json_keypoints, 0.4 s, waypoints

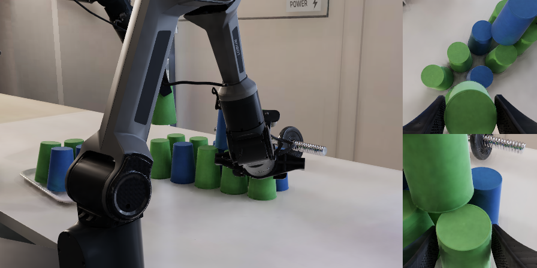R 429 -214 60, 78 45 -44, 50 -87 0, 49. L 374 15 206, 40 -24 -88, -53 -85 -1, 46. Camera -298 -728 321, 71 67 -21, 68 -73 0
{"right": {"points": [335.0, -267.1, 112.3, 411.8, -183.6, 60.1, 446.0, -243.6, 60.1]}, "left": {"points": [326.4, 44.1, 312.4, 357.0, -12.7, 206.0, 391.6, 43.0, 206.5]}}

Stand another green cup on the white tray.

{"right": {"points": [334.8, -267.1, 112.1, 412.7, -185.4, 60.0, 444.7, -241.6, 60.0]}, "left": {"points": [236.0, 139.6, 295.2, 278.1, 81.9, 194.2, 307.7, 134.7, 194.5]}}
